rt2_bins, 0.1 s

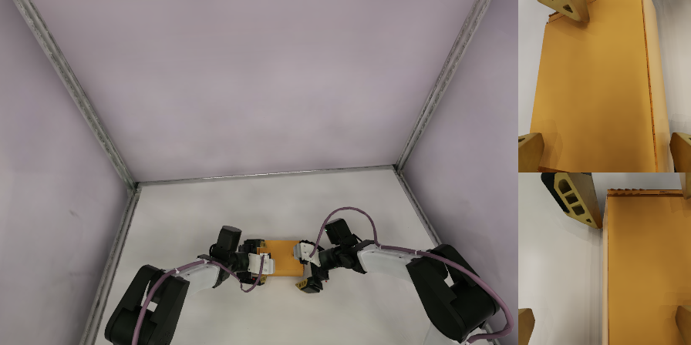R 305 -55 52, 7 78 -62, 100 -8 1, 90. L 343 49 45, 27 -70 -66, -89 9 -46, 79. Camera -41 63 884, 68 -2 -73, -7 -100 -3

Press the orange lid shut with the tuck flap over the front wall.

0 128 128 128 128 128 128 8 124 129 129 128 128 128 37
